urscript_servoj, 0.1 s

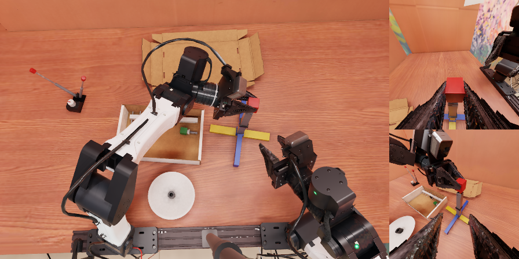R joints 27 22 32 -33 1 3, 210 -153 252, 85 39 -36, 41 -91 -2, 44. L joints -30 108 77 -3 67 31, 322 -114 242, -19 -96 -21, -98 18 2, 27. Camera 38 30 885, 33 0 -95, -3 -100 -1
servoj([0.4664, 0.3804, 0.5628, -0.5818, 0.0188, 0.0464]) # right
rq_move(132) # right
servoj([-0.5205, 1.8859, 1.3510, -0.0576, 1.1751, 0.5369]) # left
rq_move(181) # left

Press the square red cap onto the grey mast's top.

servoj([0.4613, 0.3765, 0.5612, -0.5751, 0.0616, 0.0438]) # right
rq_move(130) # right
servoj([-0.5156, 1.9112, 1.3592, -0.0589, 1.1808, 0.5499]) # left
rq_move(255) # left
